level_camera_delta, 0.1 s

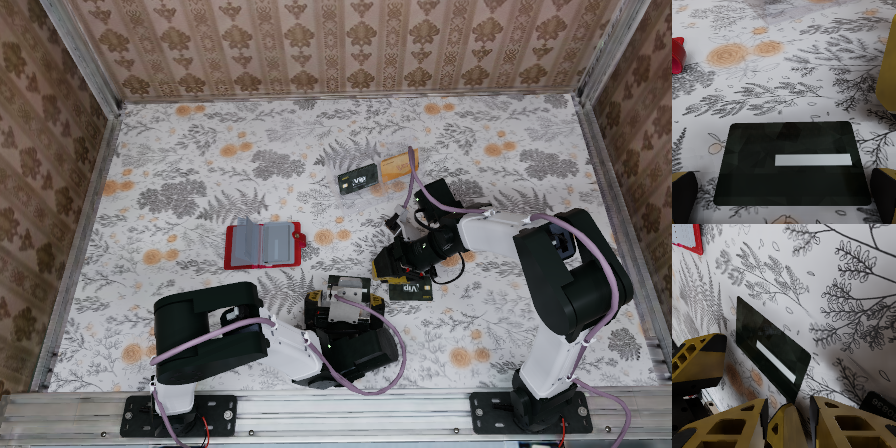R 61 910 412, -72 68 -13, 67 73 11, 23. L -13 930 373, 6 44 89, 100 3 -8, 93. Camera 947, -3 86 50, 100 3 0

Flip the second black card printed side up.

R498503501500500500501 L503501500500501498501
